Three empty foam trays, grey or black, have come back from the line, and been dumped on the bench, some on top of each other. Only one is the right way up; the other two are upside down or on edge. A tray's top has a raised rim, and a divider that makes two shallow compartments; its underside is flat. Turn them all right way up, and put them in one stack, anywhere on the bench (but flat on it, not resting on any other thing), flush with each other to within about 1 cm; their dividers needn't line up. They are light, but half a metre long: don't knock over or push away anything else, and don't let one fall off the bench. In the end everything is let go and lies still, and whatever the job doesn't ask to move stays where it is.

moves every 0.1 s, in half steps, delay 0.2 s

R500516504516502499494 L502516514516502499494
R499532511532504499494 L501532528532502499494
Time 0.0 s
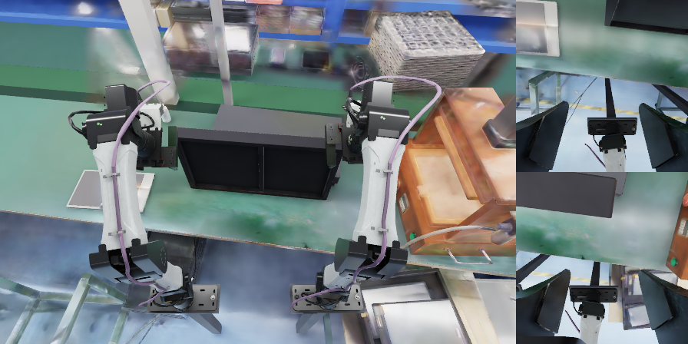C557 R555659360499588547600501502087 L432659358501588547600499499087

R500538513548506498490 L505538539548504498491
R500516527565508496494 L506518553566506498494
R502504544574508496491 L505504568575506498490
R502502553576508497494 L505500577578508498494
R503504556576508497490 L504500583578508498491
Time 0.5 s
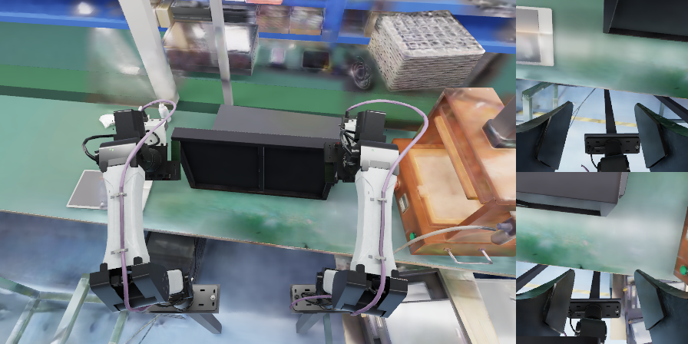C557 R555671357500581558600500500075 L432672359502582557600498498075

R503500556576508497493 L504496583578508498494
R504492554579508496490 L505488581581508497490
R504484554581508497494 L506480580582508498494
R504478549578508498491 L506472575580508498491
R503468547572508497494 L505460568575508498494
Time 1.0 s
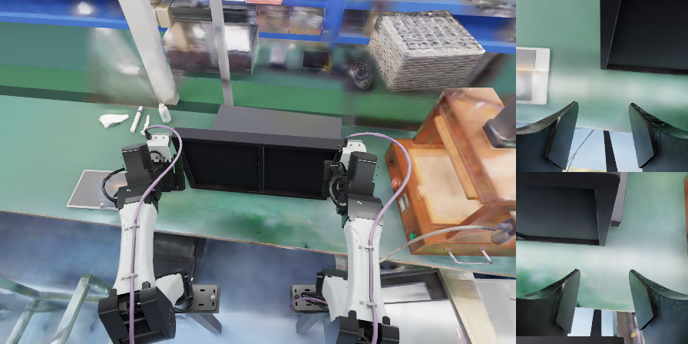C557 R555684360504558582600499495061 L433685367506559581600497495061

R503458542565508496500 L504448561570508500500
R502446535553506498500 L503436547557506503500
R505446530548506498494 L504436540551506502494
R506448523544506498494 L505444534545506501494
R502462517539504498500 L506464528538506500500
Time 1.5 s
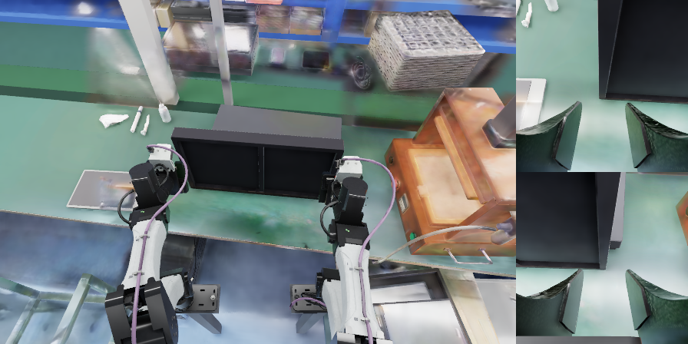C557 R555689365508532594600499492052 L433689376508532595600498492052

R502464514537504499500 L503474524532506499500
R500462513537504499500 L504472522531504500500
R500462513537504499500 L502468522533504501500
R501460512534504500500 L504468518531504500500
R502456510530504500500 L505464516527504500500
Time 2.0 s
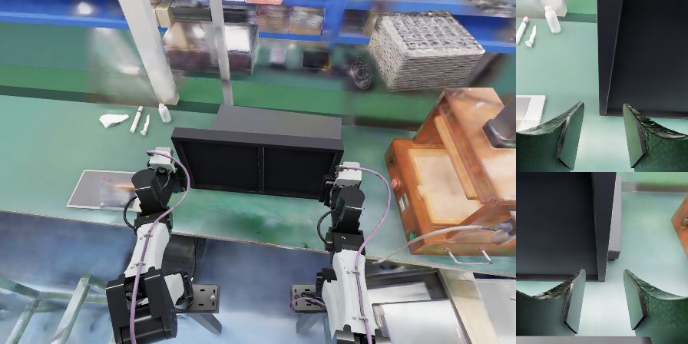C557 R555692366510522597600499490048 L433691379509521597600498491049

R502452510524502501500 L505460512522504500500
R501456507520502501500 L504460509520504501500
R500462504517502502500 L506468505515504501500
R500466504515502501500 L505474503511504501500
R498470504513500500500 L505478503509504500500
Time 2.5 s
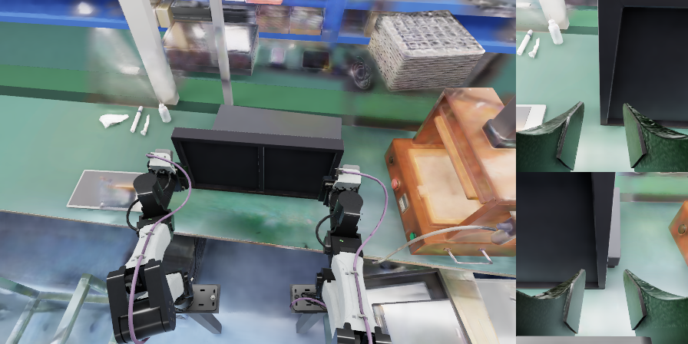C557 R555691367511515598599499489048 L433690381509513599600499491049

R499480502509500500500 L505482503507504499500
R500490500 L504484502506502501500
L502488501
L500494500
L500496500
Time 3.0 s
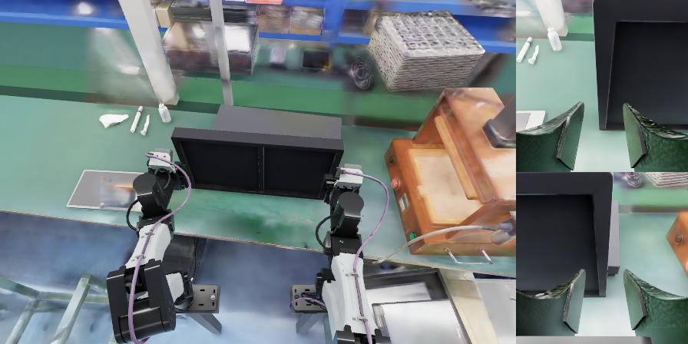C557 R555686368511508599599500489048 L434688381511510599599499489049

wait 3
R500504513503500499500 L501496512503500499500
R501504525 L503496524505500498500
R502500535507500499493 L503494533507500499493
R502502535507500499493 L501496537507498499493
R502494530510500498500 L502486535509498500500
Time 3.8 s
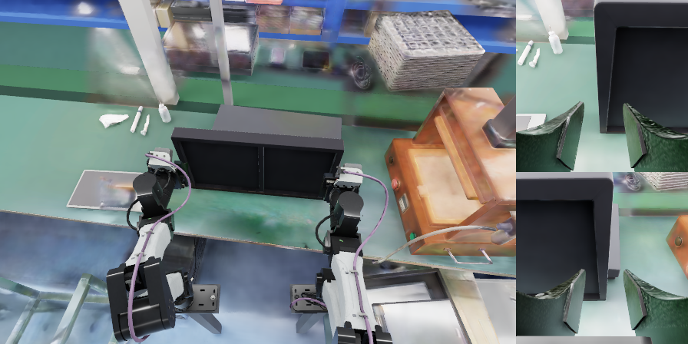C557 R555686370511507599599500489047 L434688383511508599599500489047

R501488521510500498500 L499478529511498501500
R500488518510500498500 L494474529511496501500
R500490518507500499500 L494474529511494501500
R500498522 L495476531509494500500
R501500523504500500500 L495480531507494499500
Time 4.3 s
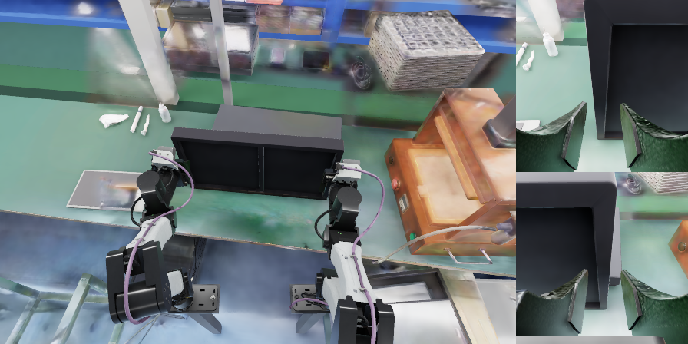C557 R555686374511503599599500489042 L435689386513506599599500487042

R501498521 L492482529507494499500
R502492514505500498460 L493484523507494499460
R500486509507500499460 L493484519505494498460
R499490506504500500476 L493484514504494500477
R496490507504498500484 L497486514503498499484
